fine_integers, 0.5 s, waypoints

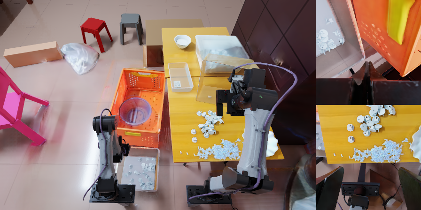R 276 -273 812, 51 0 -86, 2 -100 1, 87. L 300 208 310, 56 -2 -83, 81 -17 55, 0. Camera -114 28 1449, 55 -1 -84, 1 -100 2
27622,-27323,81156,30277,345,8285,8700,29960,20777,31008,20590,17189,6159,0

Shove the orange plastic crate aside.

27620,-27321,81157,30277,344,8285,8700,33065,19967,24571,18307,18277,6503,0
